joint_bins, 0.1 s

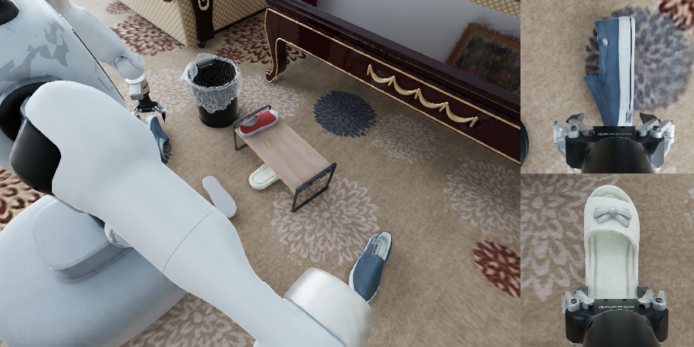R joints -11 20 -96 66 16 26 -13, 132 -514 47, 0 28 -96, 100 -5 -1, 81. L joints -10 -18 99 -82 14 -7 29, 282 480 80, -1 0 -100, -86 51 1, 100. Camera 11 -527 1003, 39 42 -82, 74 -68 1

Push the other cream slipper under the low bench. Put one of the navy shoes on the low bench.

128 128 128 128 128 128 128 102 133 123 129 129 131 133 122 255
